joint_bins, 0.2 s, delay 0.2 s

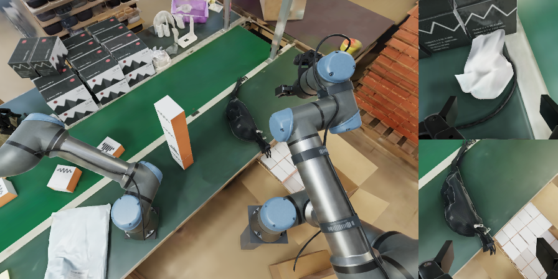R joints -72 -55 -111 -77 83 15, 379 -330 430, 47 2 -88, 2 -100 -1, 88. L joints -16 -149 -37 -104 60 140, 472 948 113, 41 -42 -81, -84 -51 -16, 88. Camera -190 -45 1094, 50 2 -87, 1 -100 -2

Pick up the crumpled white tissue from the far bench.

128 128 128 128 128 128 255 115 114 146 112 135 127 255
